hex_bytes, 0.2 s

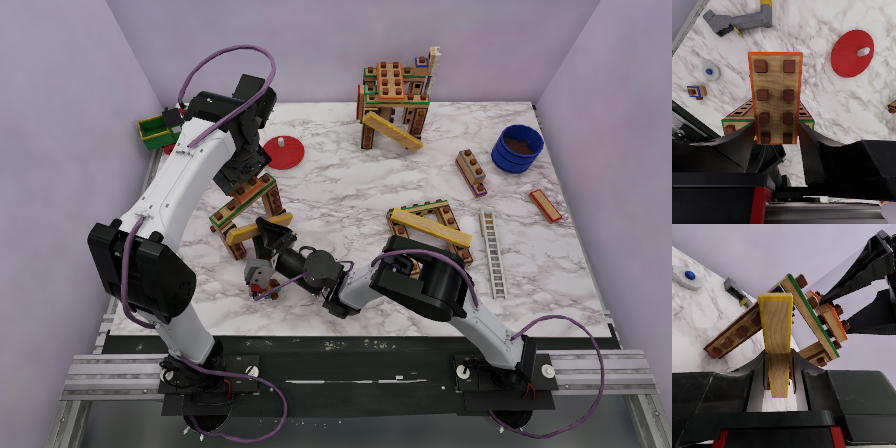R -172 741 391, -84 -15 51, 41 -80 44, 31. L -196 642 456, -37 86 35, 68 0 73, 63. Camera 848, 0 88 48, 100 0 0

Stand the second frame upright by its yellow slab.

800800800800800800FFF8037FF7FC7FC7F2802BFE
